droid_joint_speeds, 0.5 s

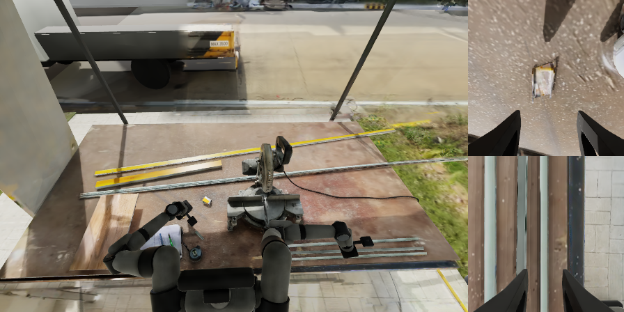R joints -35 -6 97 -96 -45 68 -10, 194 -619 111, -1 -48 -88, -100 2 0, 25. L joints -30 55 -47 -105 -60 -5 -70, 477 251 63, 25 23 -94, -68 73 0, 43. Camera -119 -39 1187, 68 -3 -73, -6 -100 -1

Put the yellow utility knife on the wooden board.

[0.00, 0.00, 0.00, 0.00, 0.00, 0.00, 0.00, 0.71, 0.05, -0.13, 0.02, 0.19, -0.10, -0.05, 0.07, 0.51]
